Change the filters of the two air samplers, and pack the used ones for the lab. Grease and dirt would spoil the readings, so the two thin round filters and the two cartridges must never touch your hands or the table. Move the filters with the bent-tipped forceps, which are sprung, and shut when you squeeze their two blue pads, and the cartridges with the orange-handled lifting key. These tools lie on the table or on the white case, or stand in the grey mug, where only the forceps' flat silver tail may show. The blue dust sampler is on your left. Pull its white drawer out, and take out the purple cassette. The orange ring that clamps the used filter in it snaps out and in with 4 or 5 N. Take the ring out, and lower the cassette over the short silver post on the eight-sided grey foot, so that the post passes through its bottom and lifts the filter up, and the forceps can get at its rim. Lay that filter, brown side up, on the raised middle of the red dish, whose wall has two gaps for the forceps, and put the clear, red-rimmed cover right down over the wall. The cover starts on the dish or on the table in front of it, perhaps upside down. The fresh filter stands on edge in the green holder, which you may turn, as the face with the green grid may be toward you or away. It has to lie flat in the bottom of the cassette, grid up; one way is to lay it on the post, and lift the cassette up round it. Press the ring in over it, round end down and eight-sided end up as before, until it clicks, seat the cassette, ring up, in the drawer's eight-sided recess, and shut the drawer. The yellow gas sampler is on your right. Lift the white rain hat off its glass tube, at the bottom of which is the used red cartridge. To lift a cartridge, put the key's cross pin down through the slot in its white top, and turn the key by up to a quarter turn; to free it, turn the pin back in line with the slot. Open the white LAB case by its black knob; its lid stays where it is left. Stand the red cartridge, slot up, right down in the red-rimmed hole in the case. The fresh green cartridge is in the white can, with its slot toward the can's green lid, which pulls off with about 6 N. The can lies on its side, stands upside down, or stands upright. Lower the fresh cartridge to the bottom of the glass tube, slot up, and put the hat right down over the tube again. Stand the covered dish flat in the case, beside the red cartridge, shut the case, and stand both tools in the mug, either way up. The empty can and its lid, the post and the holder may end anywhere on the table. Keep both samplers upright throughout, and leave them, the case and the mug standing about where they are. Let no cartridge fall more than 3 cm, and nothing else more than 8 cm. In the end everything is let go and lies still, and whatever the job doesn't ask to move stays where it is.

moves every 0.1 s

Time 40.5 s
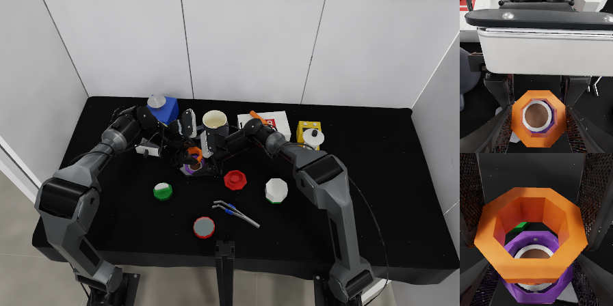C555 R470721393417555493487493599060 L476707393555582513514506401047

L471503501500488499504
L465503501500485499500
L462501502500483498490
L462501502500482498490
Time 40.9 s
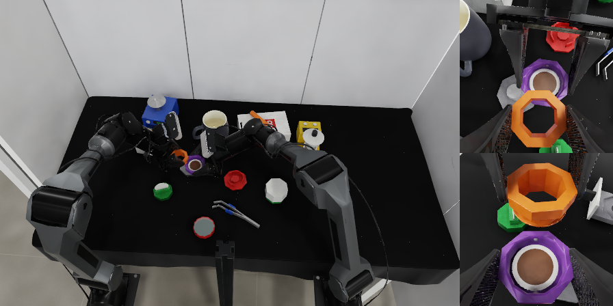C555 R470721393417555493487493599060 L464710394552583520529505404047

L465501501500483497504
L464503501501482497500
L464506501501482497500
L465506502501483498490
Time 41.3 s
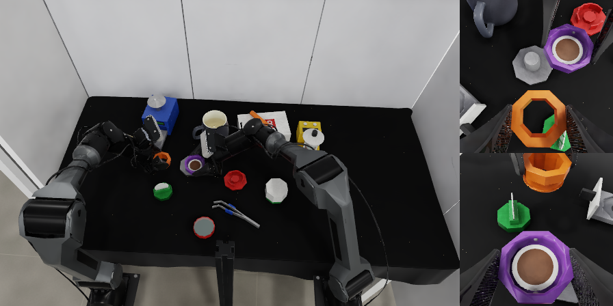C555 R470721393417555493487493599060 L451713395547583529548503412047

L465509502501483498490
L464511502501483498504
L464512502501483498500
L464514502502484498500
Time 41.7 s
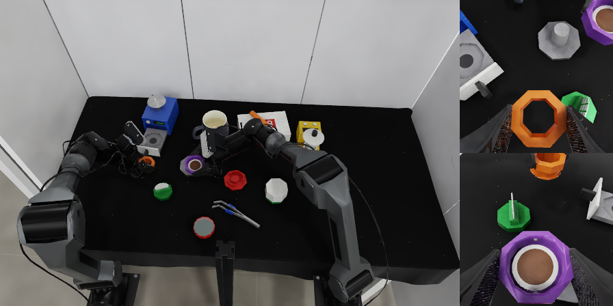C555 R470721393417555493487493599060 L438719395542583537564502423047

L464515503502484498490
L465516503502484498504
L476510503502489499500
L476514502501489499490
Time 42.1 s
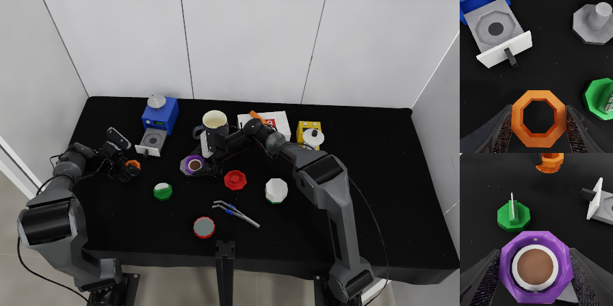C555 R470721393417555493487493599060 L427723396536582544576502435047

L475517502500489499490
L473519502500488498504
L476517502500489498500
L484511502500492499500
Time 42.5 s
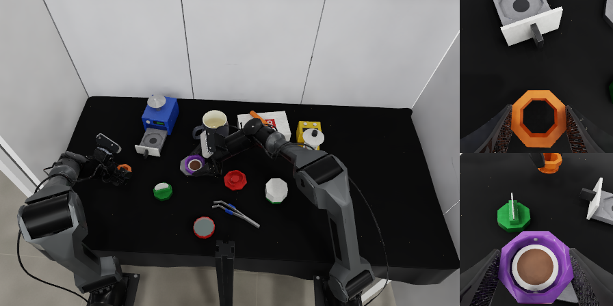C555 R470721393417555493487493599060 L418729397531582548584501445047

L493512501500496499500
L499513501500499499490
L501511500500500499504
L501510501
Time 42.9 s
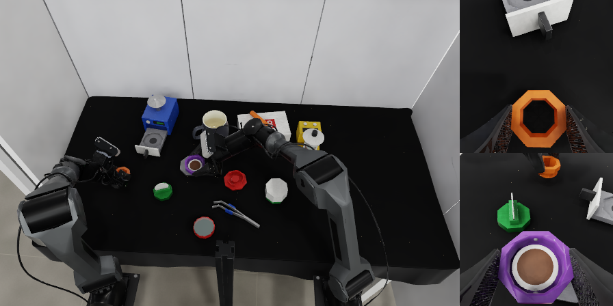C555 R470721393417555493487493599060 L417733397530582548584501446047

L501509501500500499490
L502509501
L502509500500500499504
L502509500
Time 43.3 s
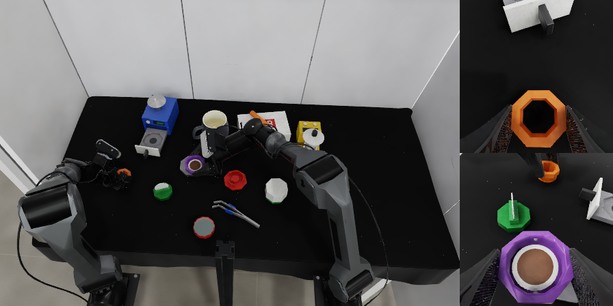C555 R470721393417555493487493599060 L417736397530582548584501446047

L501509500
L501506500
L502503500500499499490
L502501500
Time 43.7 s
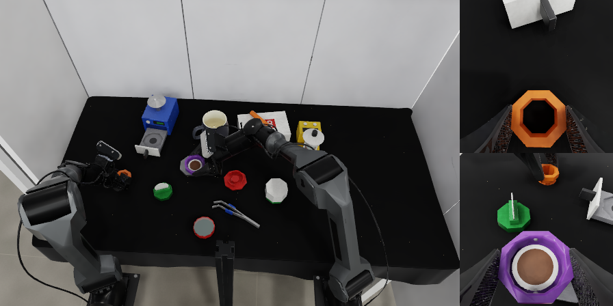C555 R470721393417555493487493599060 L417738397529582549585501447047

L502501500500499499504
hold
L502501499
L502501499500500500490
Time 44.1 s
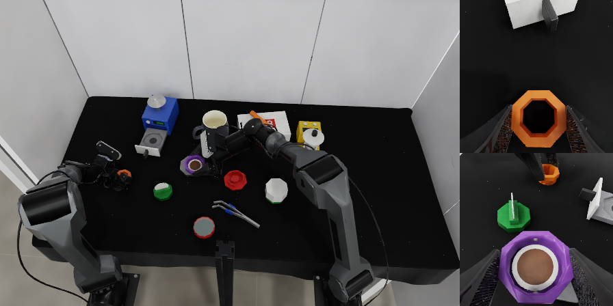C555 R470721393417555493487493599060 L417738398529582549585501448047

L501501499500501500515
L501501499500501500516
L501500499500501500510
hold
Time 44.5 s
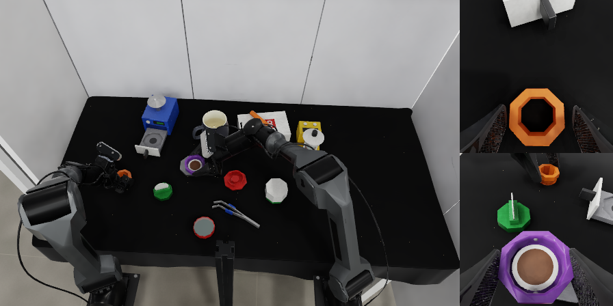C555 R470721393417555493487493599060 L417738397529582549585501447062

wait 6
R506506509498506500490 L498489497
R511510517497510500490 L497480494
R513513522496513500490 L495475493
R511511518497511499490 L495480495
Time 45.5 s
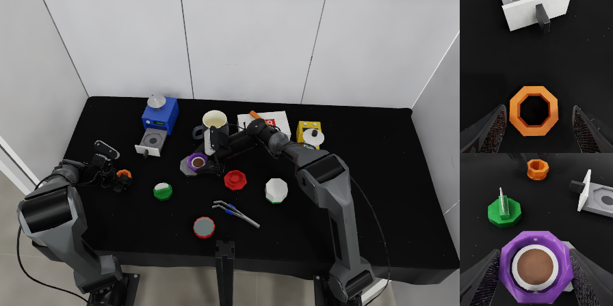C555 R473722397416555498494495600060 L417734395531582548584500446062

R509512516497509499490 L495483496
R508513514497509499490 L495484496
R508513513497509499490 L495483496
R508514512496508499490 L495484497
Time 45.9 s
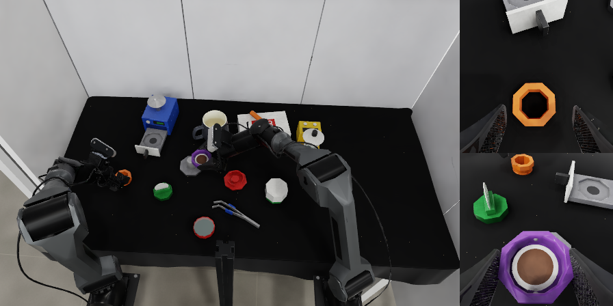C555 R475723401416555504502496600060 L416730394531582548584500446062

R507514511496507499490 L496486497
R507514510496507499490 L496487498
R506514510497507499490 L496488498
R506514510497507499490 L495488498
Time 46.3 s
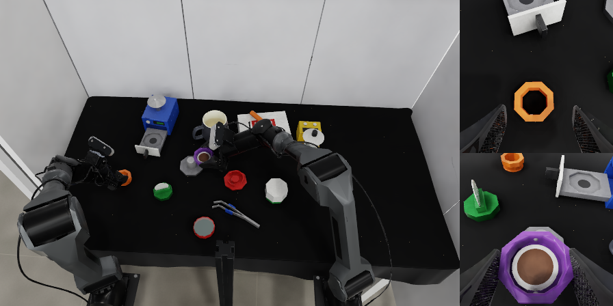C555 R476724403416555507506497600060 L416727393531582548584500446062

R505514508497506499490 L496490498
R504513505497504499490 L496492499
R504512503497503499490 L497494500
R503511502497503499490 L497495501
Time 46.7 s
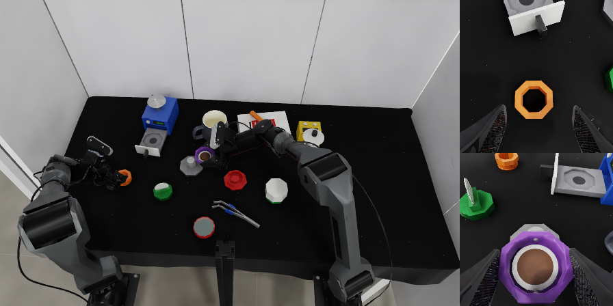C555 R477725405417555509509498600060 L415726393531582548584499446062

R503511502497503499490 L497495501
R502510502498503499490 L497495501
R502509502 L497496501
R501505502 L498498500
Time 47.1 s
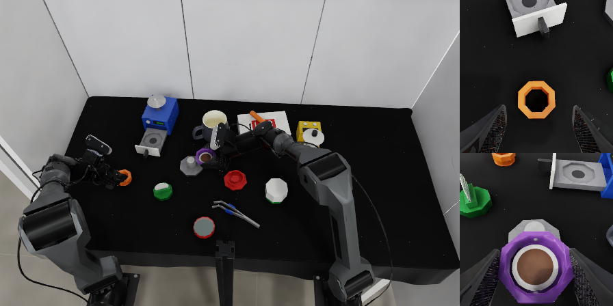C555 R478727405417555510511499599060 L414725393530582549584501446062

R501502501
hold
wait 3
R490499500500499501490
R481499500
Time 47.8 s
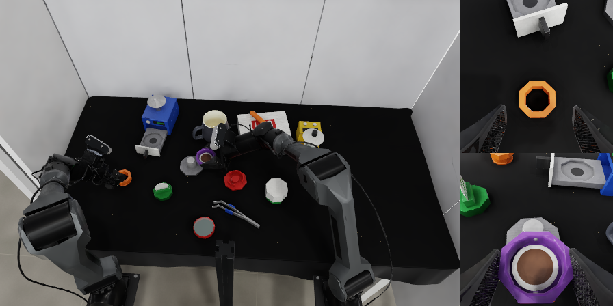C555 R477728406417555510512500599060 L414725393530582549584501447062

R477498501
R481497499
R483496499501499501490
R486497500
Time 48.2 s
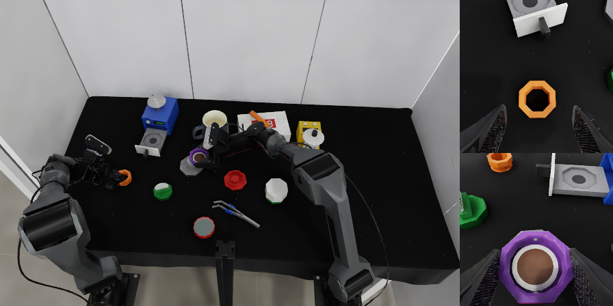C555 R472728406417554510512501599060 L414725393530582549584501447062

R486497500501499501490
R486497499
R486498498
R487497499
